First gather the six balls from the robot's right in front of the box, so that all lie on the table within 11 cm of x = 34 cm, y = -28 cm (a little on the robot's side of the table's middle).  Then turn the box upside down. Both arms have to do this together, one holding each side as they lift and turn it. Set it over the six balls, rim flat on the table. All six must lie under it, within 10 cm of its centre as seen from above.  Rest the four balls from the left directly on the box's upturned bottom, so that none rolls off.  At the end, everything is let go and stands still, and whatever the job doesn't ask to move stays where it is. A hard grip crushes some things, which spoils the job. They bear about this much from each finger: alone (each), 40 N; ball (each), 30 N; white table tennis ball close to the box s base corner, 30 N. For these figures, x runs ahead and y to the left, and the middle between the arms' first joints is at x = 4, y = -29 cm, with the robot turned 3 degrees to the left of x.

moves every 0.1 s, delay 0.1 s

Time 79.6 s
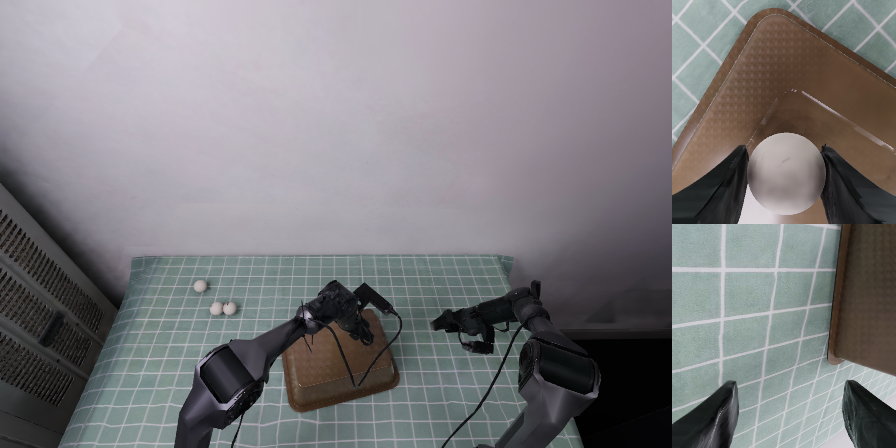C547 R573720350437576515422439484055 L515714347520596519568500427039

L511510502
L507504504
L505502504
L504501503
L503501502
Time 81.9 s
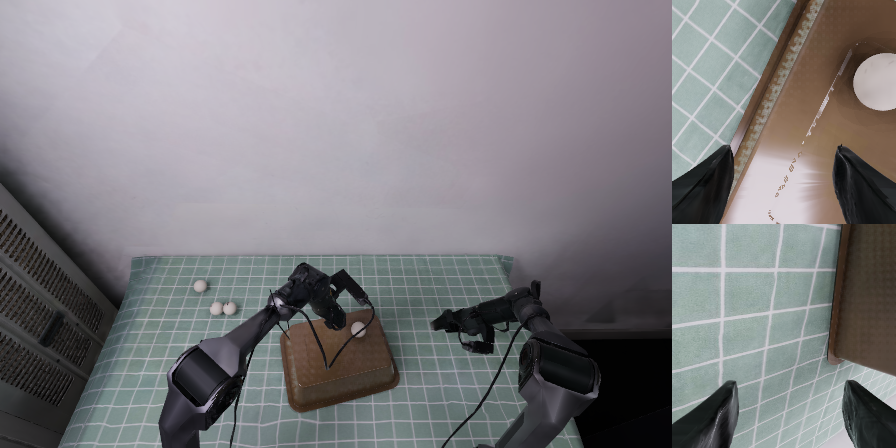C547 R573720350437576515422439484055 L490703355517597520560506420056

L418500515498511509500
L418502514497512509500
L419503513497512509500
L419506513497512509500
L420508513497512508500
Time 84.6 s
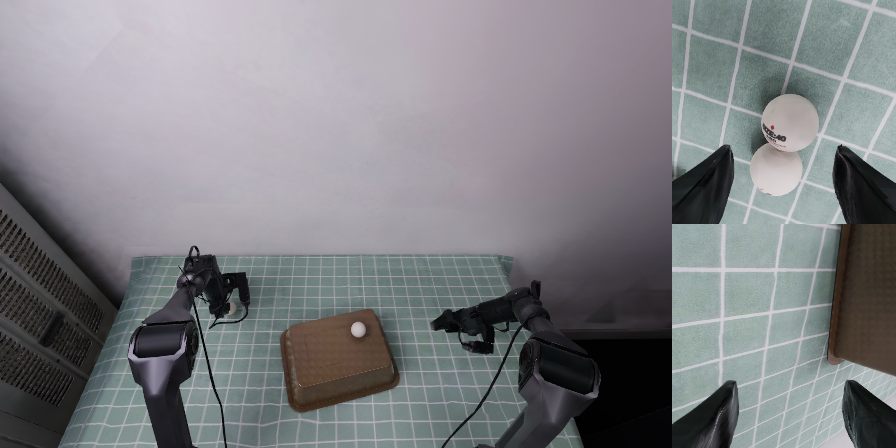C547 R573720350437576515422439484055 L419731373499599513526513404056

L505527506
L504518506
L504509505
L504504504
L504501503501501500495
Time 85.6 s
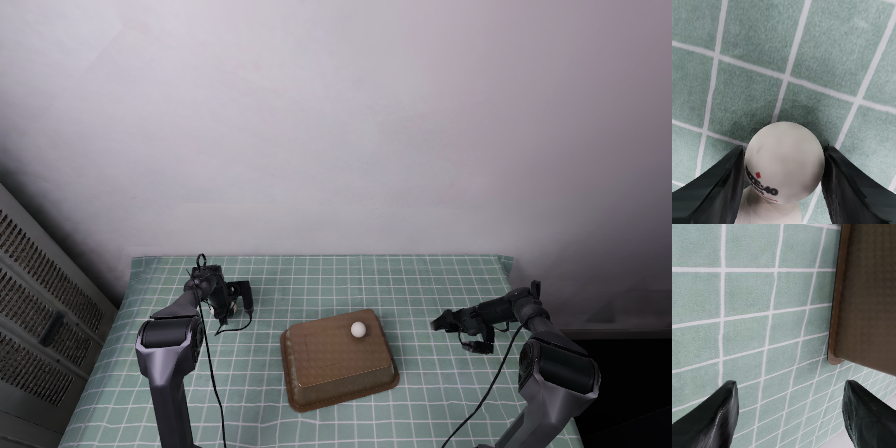C547 R573720350437576515422439484055 L420739375499599514526514404039

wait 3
L501489499500500500507
L502480497
L508463492500499499500
L513449489
L530442480499496497500
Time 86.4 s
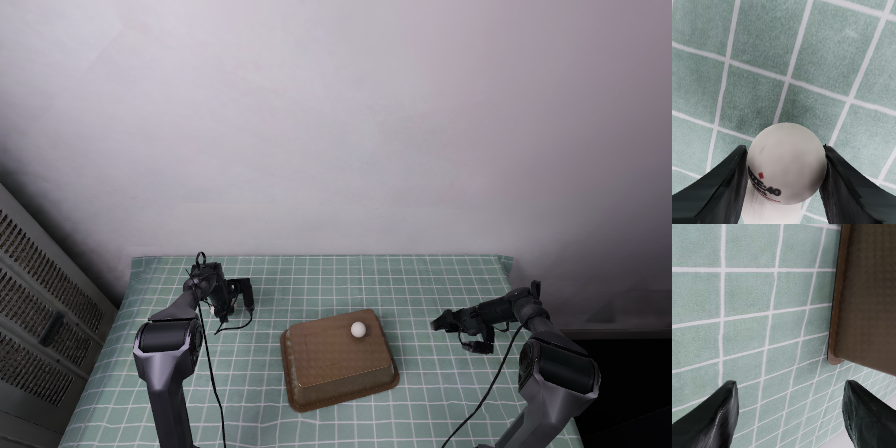C547 R573720350437576515422439484056 L422730374499599516526515405039

L544440474499494495500
L559450468499491493500
L568461464498490491500
L574475461497488490500
L577483460497487489500
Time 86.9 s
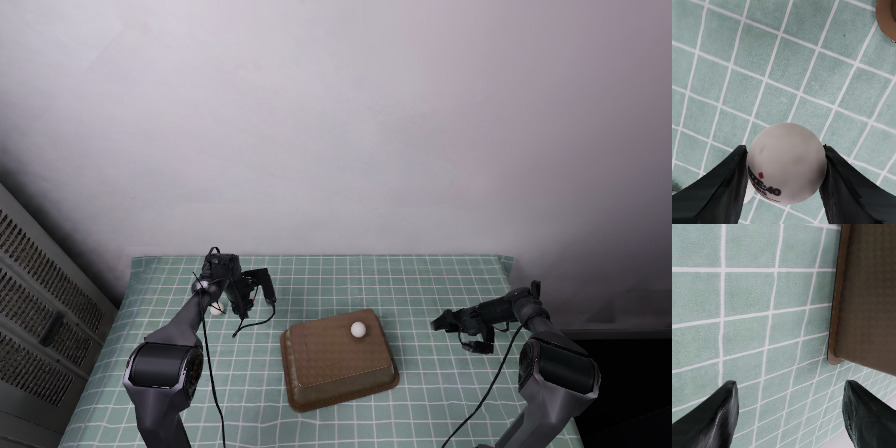C547 R573720350437576515422439484056 L445711363505598517536514408039

L578490461497487489500
L579494462497487489500
L579497463498487489500
L579497466499487489500
L579499467499487489500
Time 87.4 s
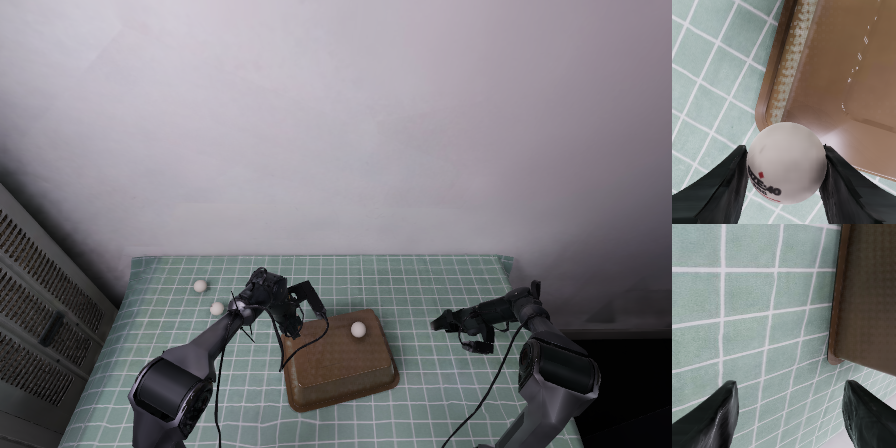C547 R573720350437576515422439484056 L478710347514598515552506415039

L579501468499488490500
L570505473500490492500
L562509479500492494500
L546512487501495496500
L535513493501496497500
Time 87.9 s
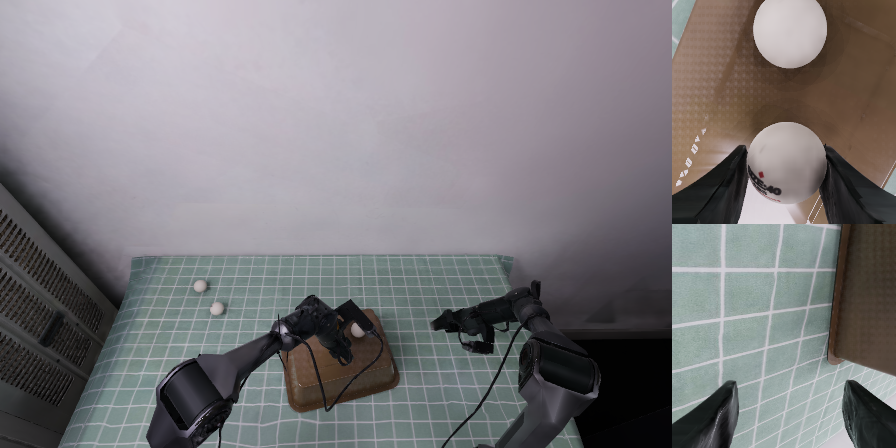C547 R573720350437576515422439484056 L506713335521596516562499422039

L521511499
L513508502
L507504504
L504503503
L503502503
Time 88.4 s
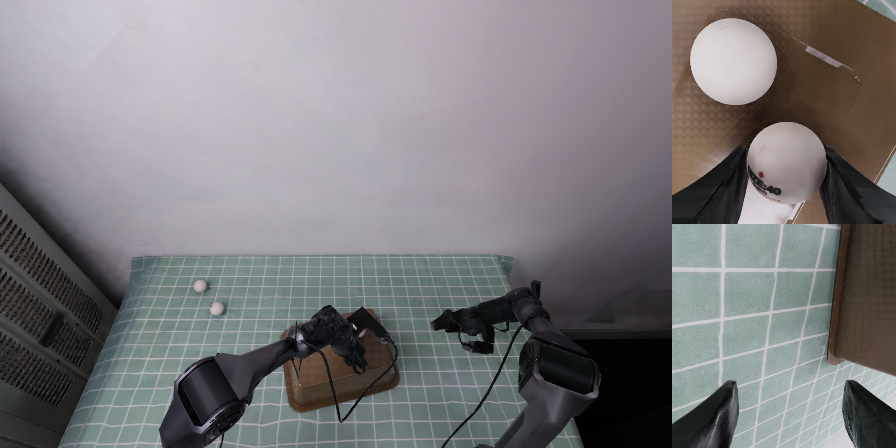C547 R573720350437576515422439484056 L511716334522596517564499423039

L502502502
L502501502500501500517
L502501502500501500517
L502500502500501500509
L502498502
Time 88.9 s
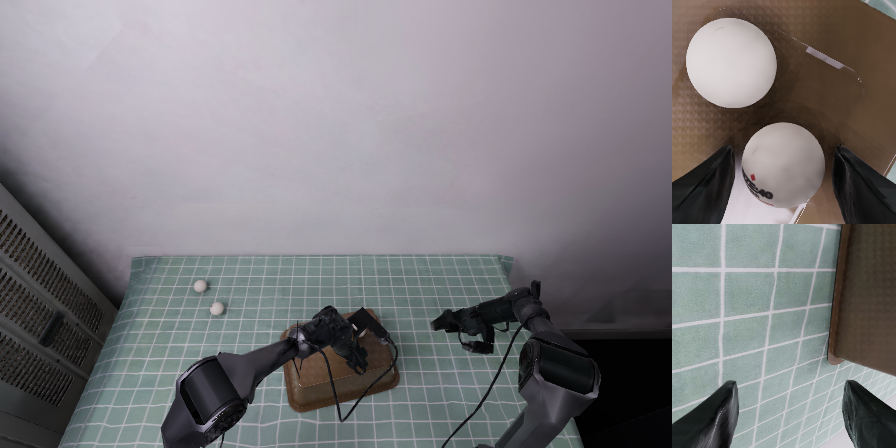C547 R573720350437576515422439484056 L511718334522596517564499423055

L502497502
L501498502
hold
hold
hold
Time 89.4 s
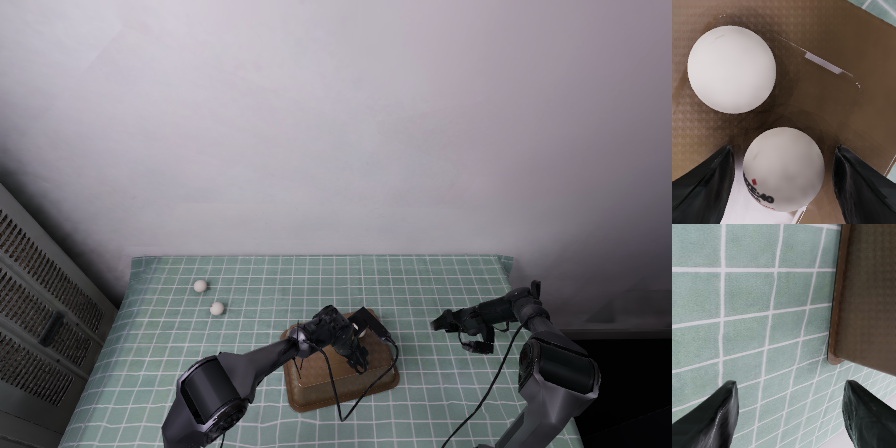C547 R573720350437576515422439484056 L511717334522596517563499423055

hold
L490494494
L480488488
L463485490500499501500
L449484497
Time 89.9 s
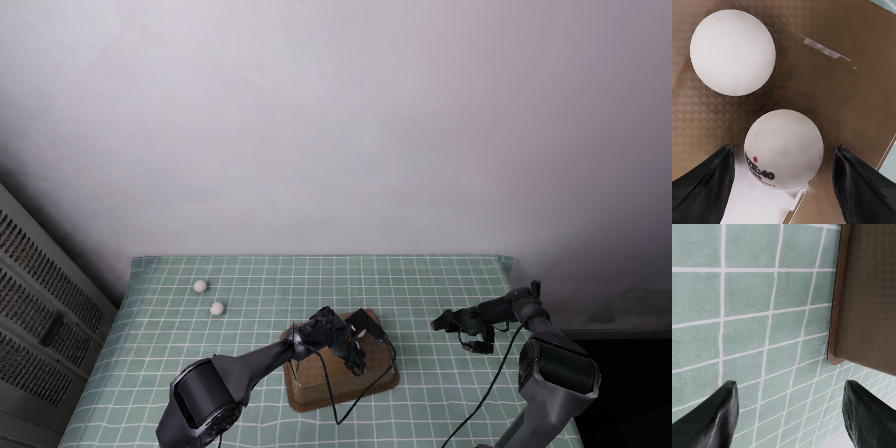C547 R573720350437576515422439484056 L507714332522596518563500422055

L435488509499497503500
L427491516498497504500
L424494521498496505500
L424496523497496505500
L425498524497496506500
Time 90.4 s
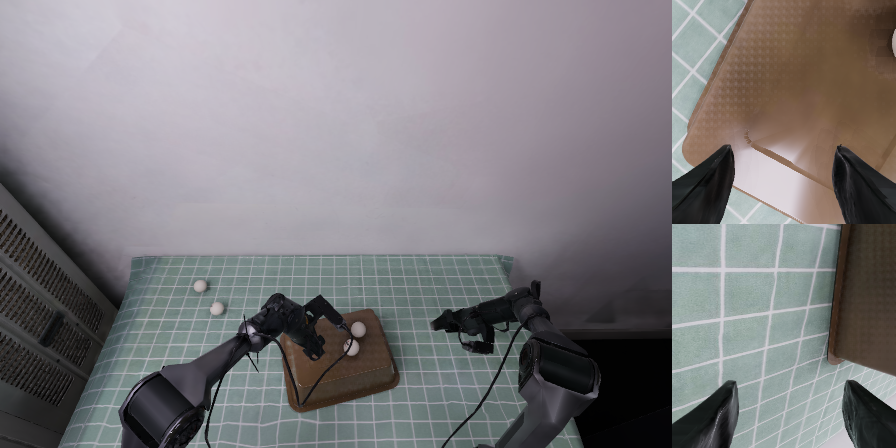C547 R573720350437576515422439484056 L478710341517597519567503426055

L426499525497496506500
L428499527497496506500
L429500529497496505500
L430503530497496505500
L429506530497496506500
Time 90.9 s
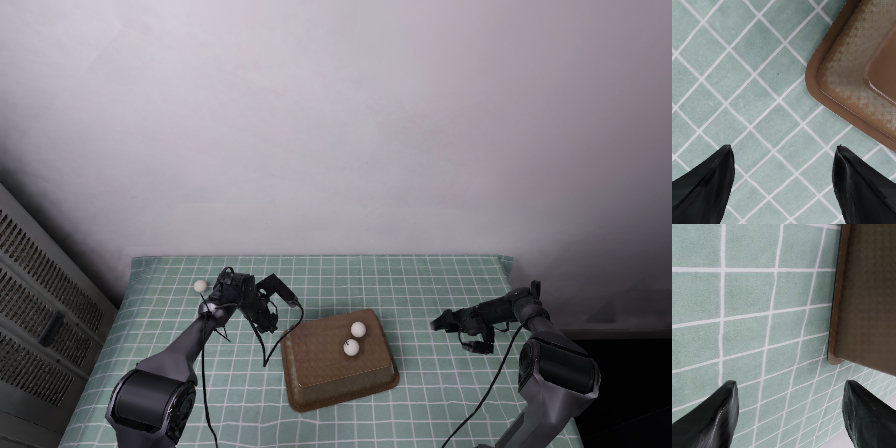C547 R573720350437576515422439484056 L447709356508598519571508430055

L430509530497496506500
L429512531496496506500
L431520530496497505500
L433527529497497505500
L451533521497498504500
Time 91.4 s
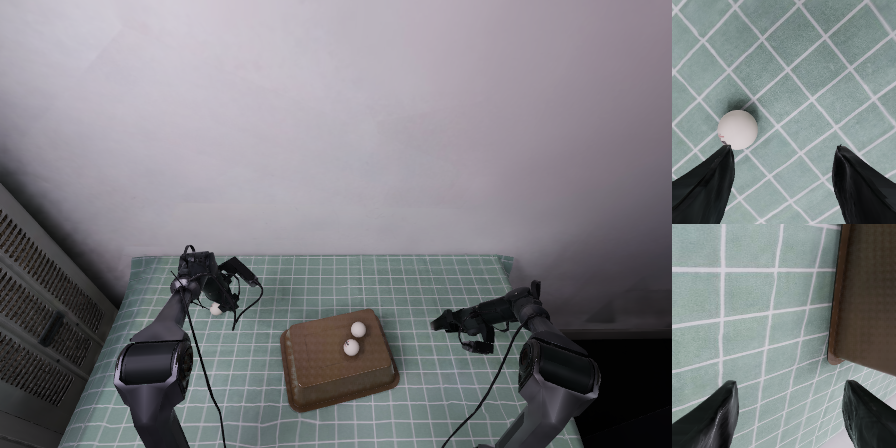C547 R573720350437576515422439484056 L419716370501599517575511435055

L468536514498498503500
L484524508
L493511505
L496502501
L497500500
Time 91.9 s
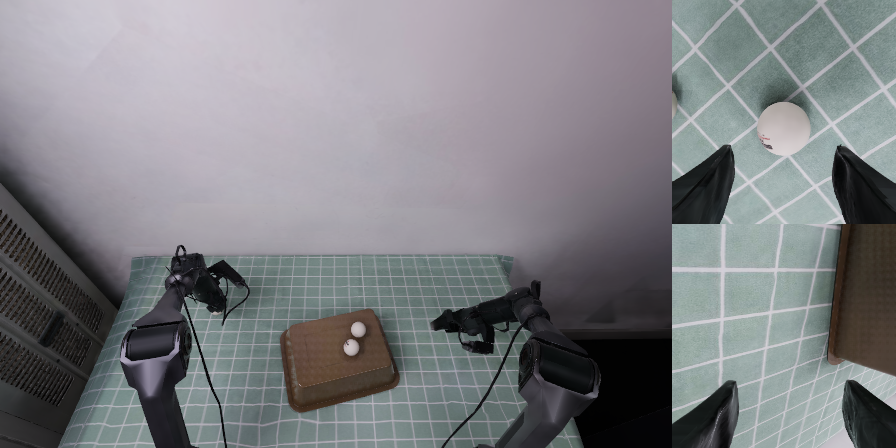C547 R573720350437576515422439484056 L412725374498599514576510436055

L497500500
L497500500
L498500499
hold
hold
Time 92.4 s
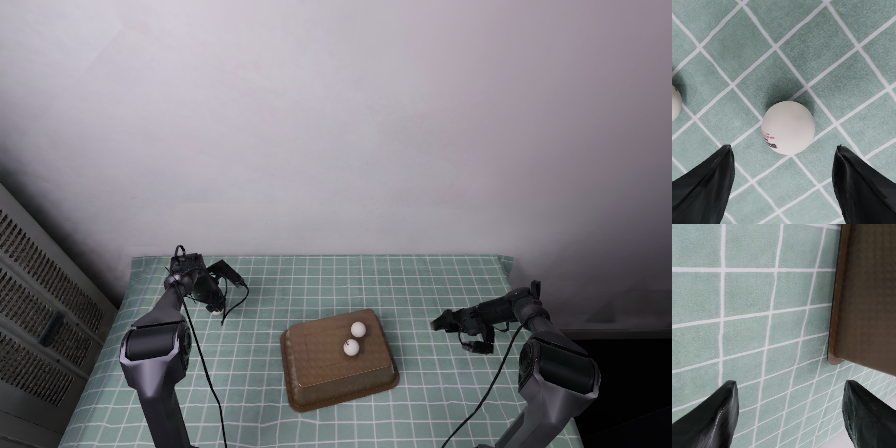C547 R573720350437576515422439484056 L411725374498599515576511436055

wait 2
L500511501
L500523503
L500532504
L500537503
L501529502
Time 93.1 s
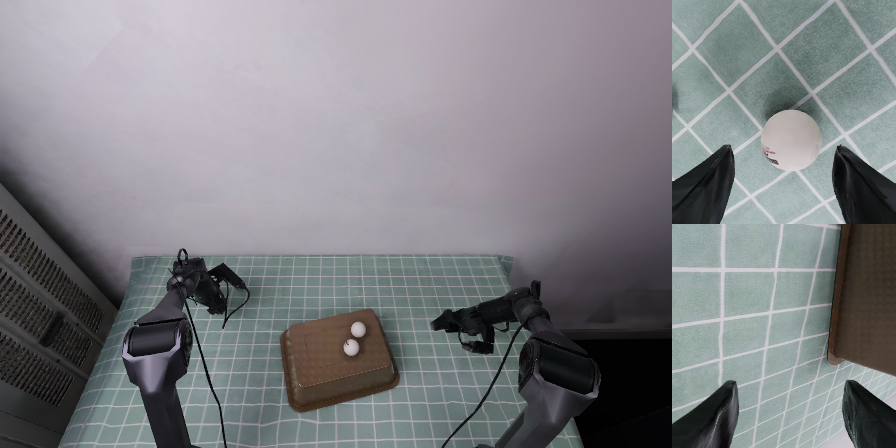C547 R573720350437576515422439484056 L410733375498599515576512436055

L501520502
L502511502
L502507501
L503504500
L503503499
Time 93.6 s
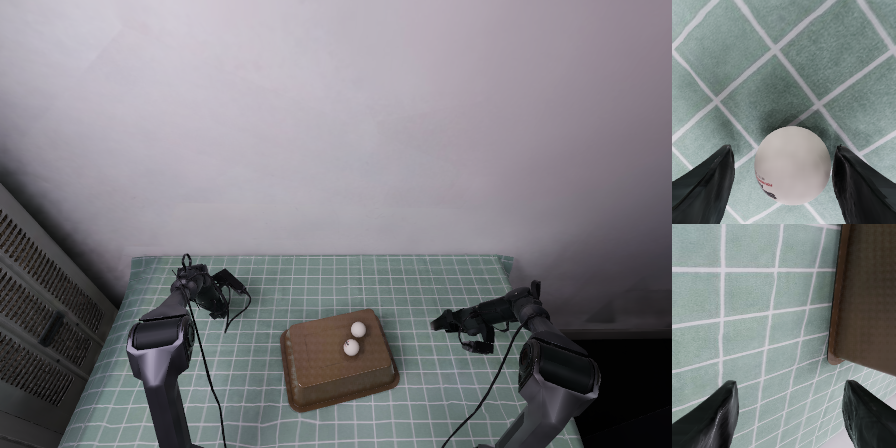C547 R573720350437576515422439484056 L410738375497599515576512436055

L503502499499501500495
L503502499499501500495
L502502499499501500489
L502502499499500499489
L502502499499500499489
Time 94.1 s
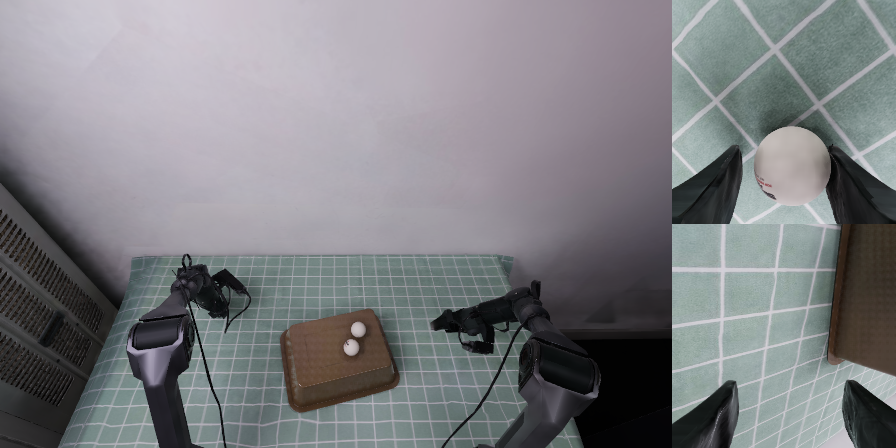C547 R573720350437576515422439484056 L410738375497599515576512436041

L502501499499500500494
L502500500
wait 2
L501491499500500500507
L502482498
L507465494
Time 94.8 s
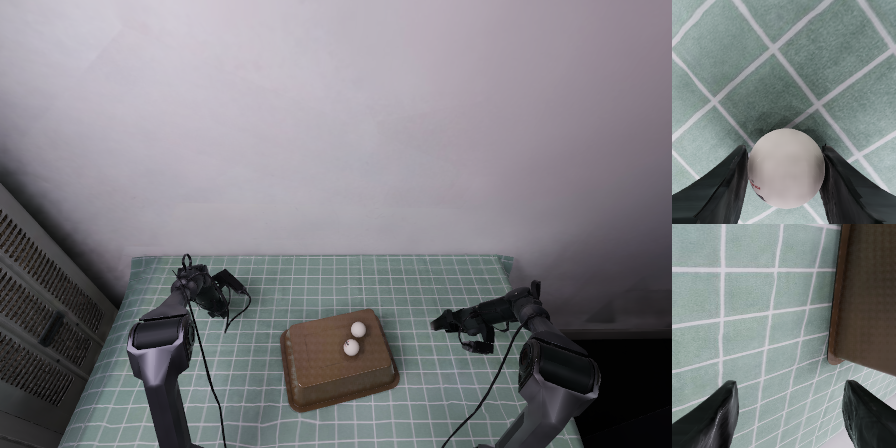C547 R573720350437576515422439484056 L410738375498599514576511436039

L512449492501500499500
L527439487502500498500
L540436481502500496500
L555446476502500495500
L565457472502500494500
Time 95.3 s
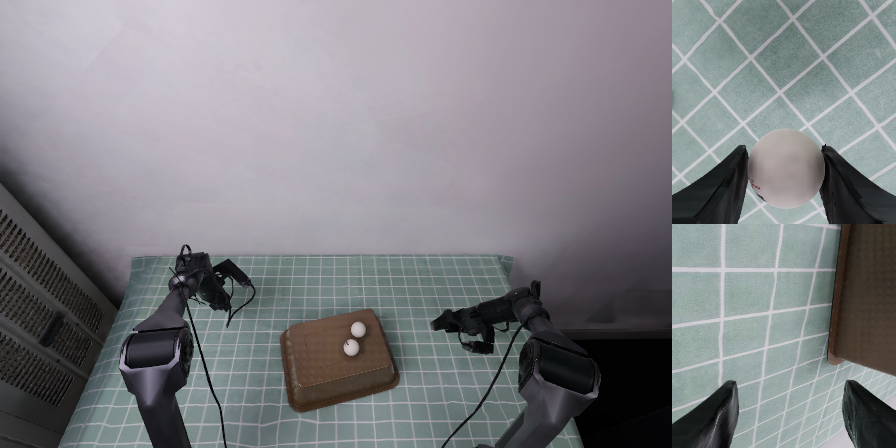C547 R573720350437576515422439484056 L421716370500599516574511434039

L572472469502499492500
L575480468501499492500
L576488469501499491500
L577492470502499491500
L577495471502498491500
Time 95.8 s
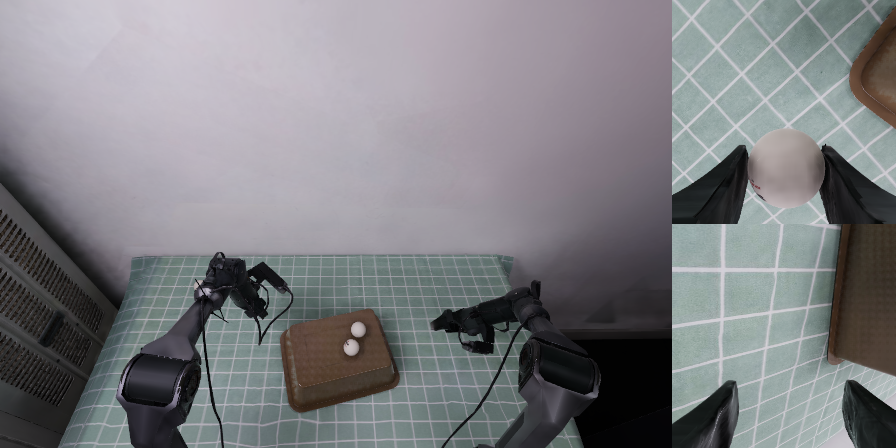C547 R573720350437576515422439484056 L452709357508598516573505432039

L577496474503498491500
L577498475503498492500
L577500475503498492500
L568504478503498493500
L559509482503498494500
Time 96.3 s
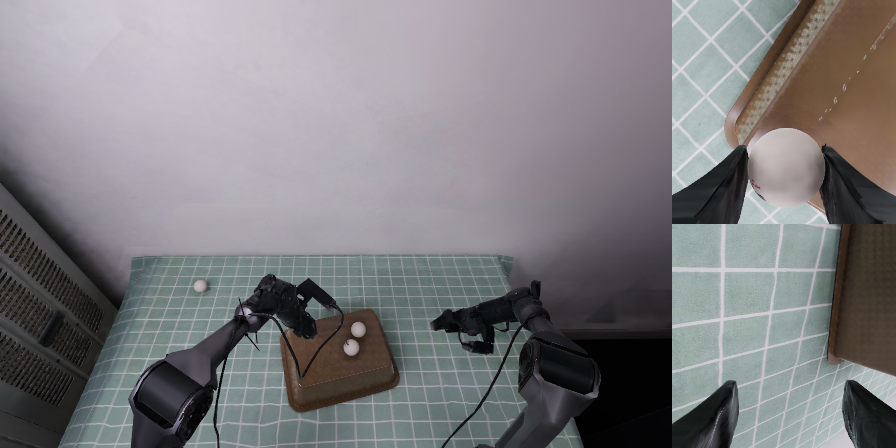C547 R573720350437576515422439484056 L484710346517597518573500432039

L543513490503498497500
L532514495502498498500
L519511500502498498500
L511508503502498498500
L506503504502498498500
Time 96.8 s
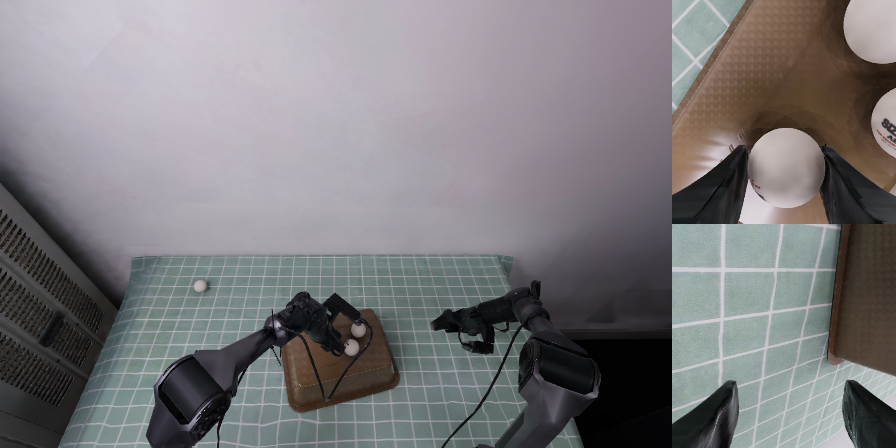C547 R573720350437576515422439484056 L496716342518596519574499433039

L504502503
L503502502
L502502502
L502502502501500499517
L502501502501500499517
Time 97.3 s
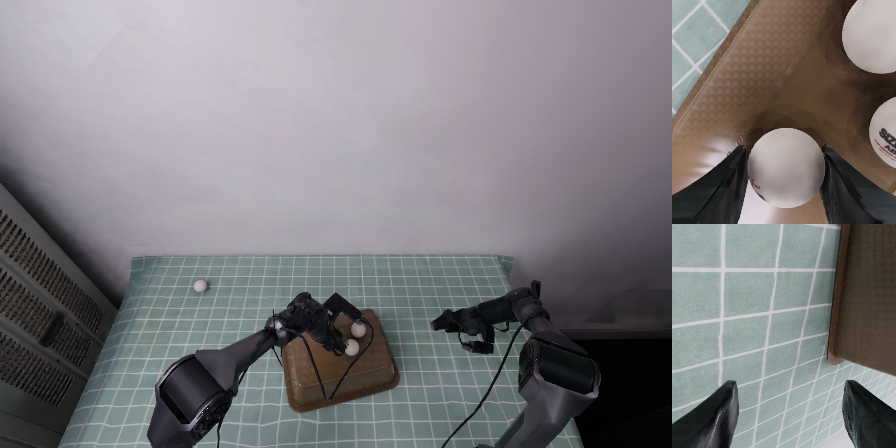C547 R573720350437576515422439484056 L496716342519596520574499433046

L502500501501500499509
hold
hold
hold
hold
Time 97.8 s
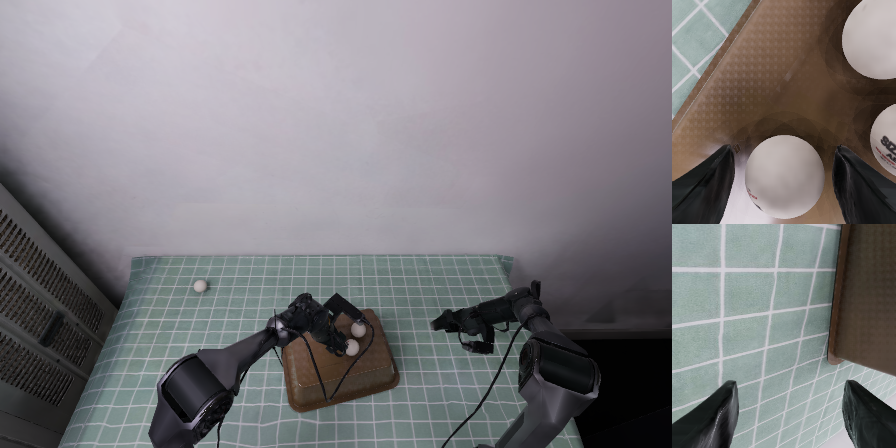C547 R573720350437576515422439484056 L497717342519596520574499433055

L498485498
L496472496
L482465501500499501500
L469463507501498501500
L448473518501497503500
L434482528501496503500
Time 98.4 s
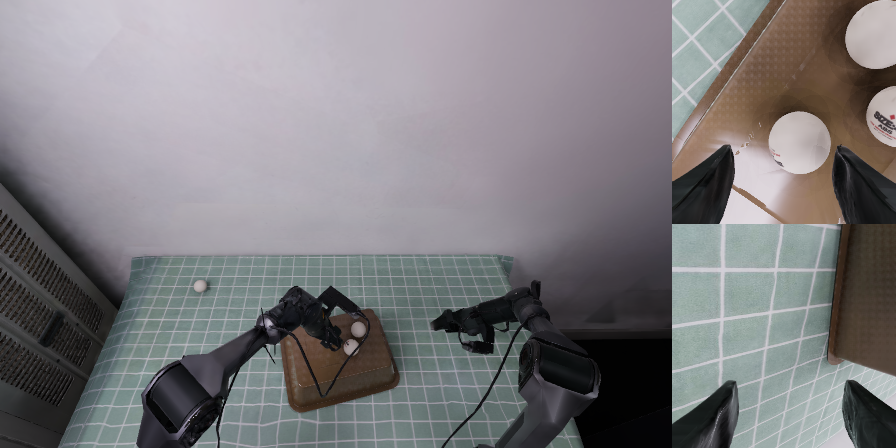C547 R573720350437576515422439484056 L489706344518596522576500435055

L427489532500496504500
L425493530499496504500
L426495529499495504500
L427495530500495504500
L428495532500494504500
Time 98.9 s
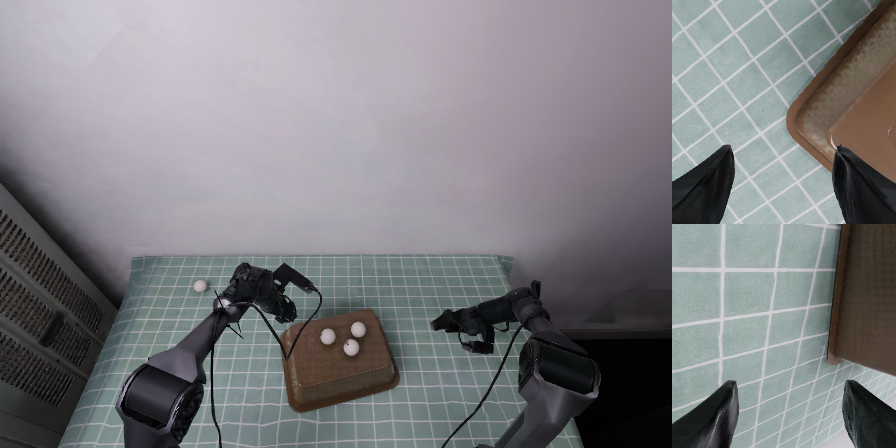C547 R573720350437576515422439484056 L458703359510596525581507442055

L428498532499494504500
L429501531499494504500
L428503531499494504500
L428506532499494504500
L428508533499494504500
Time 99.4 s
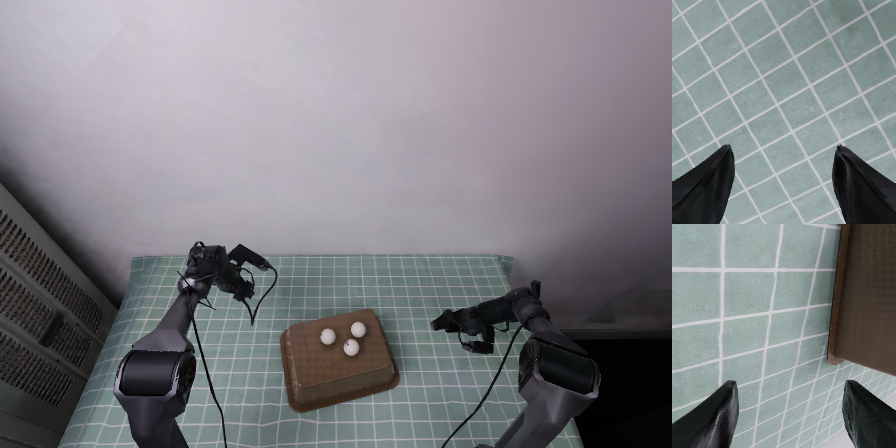C547 R573720350437576515422439484056 L428704374502596528586512451055

L429514533499494504500
L429519532499495504500
L435530531499496504500
L440540530499496503500
L458543523499497503500
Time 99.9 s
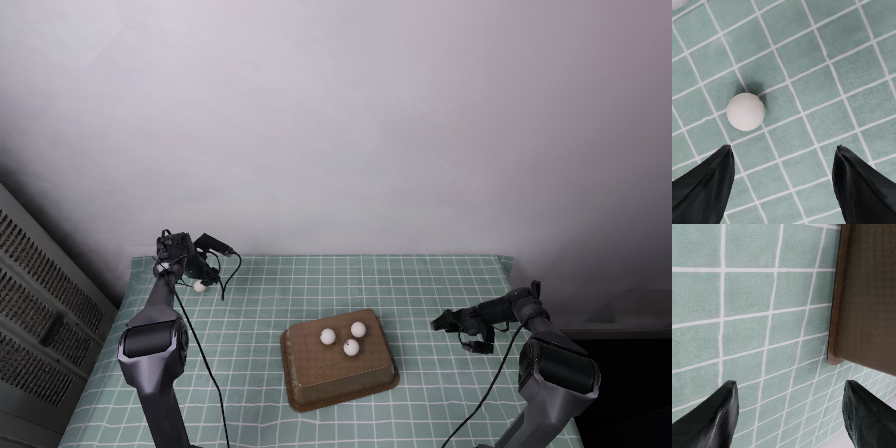C547 R573720350437576515422439484056 L401715388495596527590516459055

L472541519501498502500
L485524511
L492508507
L494498504
L495497502
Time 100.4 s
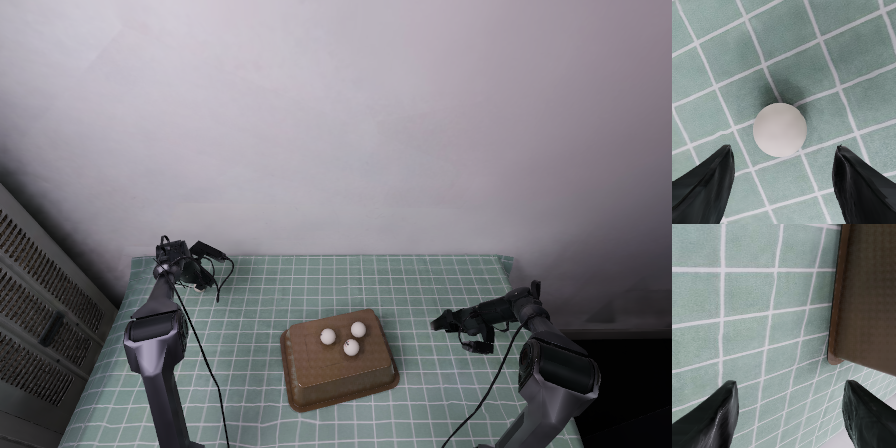C547 R573720350437576515422439484056 L395726393494596527591517461055

L495497501
L495497501
L496497501
L497498501
hold
hold
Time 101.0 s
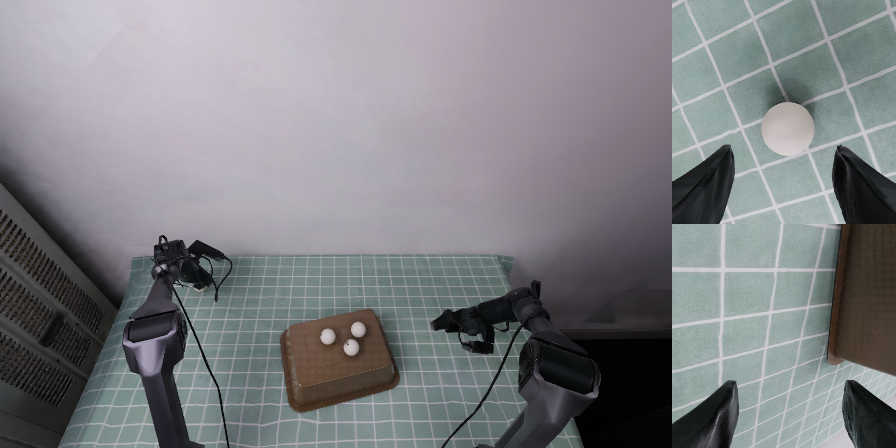C547 R573720350437576515422439484056 L393725393493596527590518461055

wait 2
L500511503
L499523507
L498532508
L499536508
L500527506
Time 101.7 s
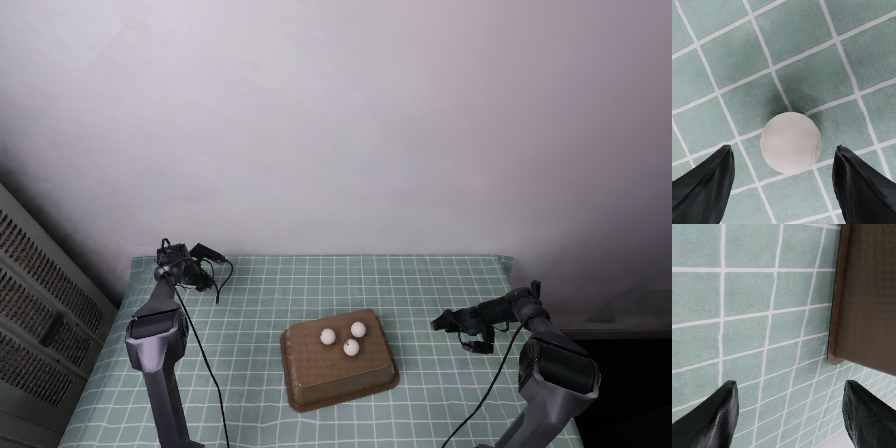C547 R573720350437576515422439484056 L392734395493596527590518461055

L501519504
L502510502
L503505501
L503503500
L503503500
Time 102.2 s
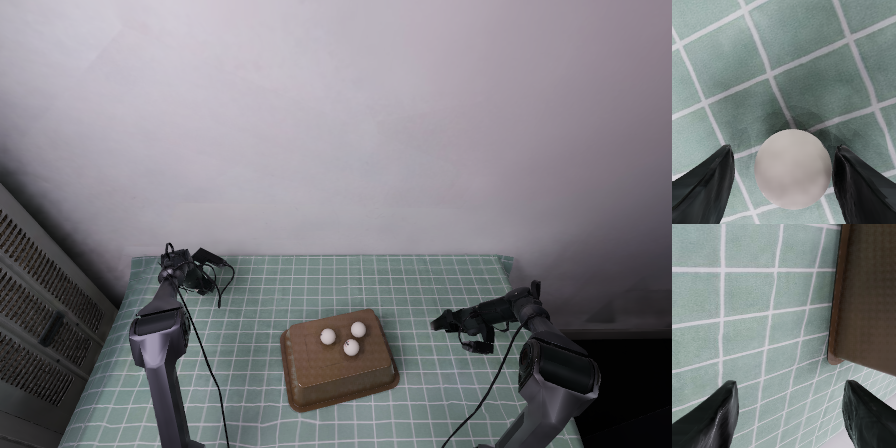C547 R573720350437576515422439484056 L392738396493596528590518461055

L503503500499500500496
L503503499
L503501500499500500489
L502500500500500500489
L501500499500500500489
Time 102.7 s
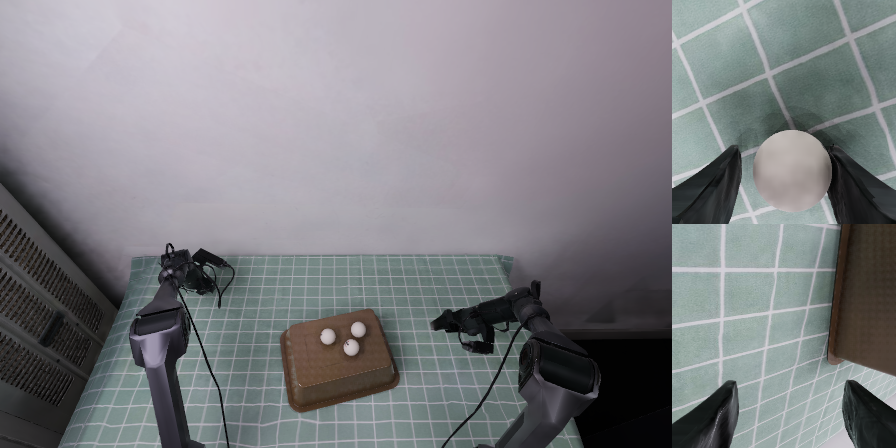C547 R573720350437576515422439484056 L392739396493596528590518461042

L501500499500500500493
hold
hold
L502490497500500500495
L503480494500500500507
L510464488499501500500
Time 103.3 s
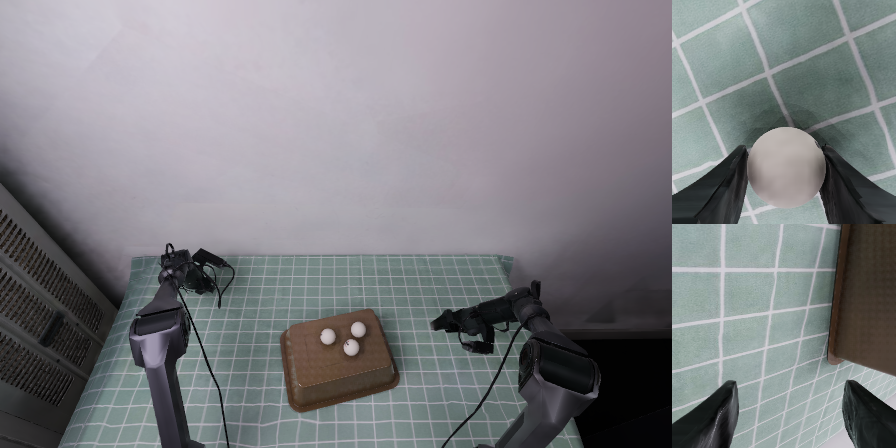C547 R573720350437576515422439484056 L392737395493596528590518461039

L516452482499501499500
L531446470499503498500
L544446461498505497500
L557455455498506496500
L565464452497507495500
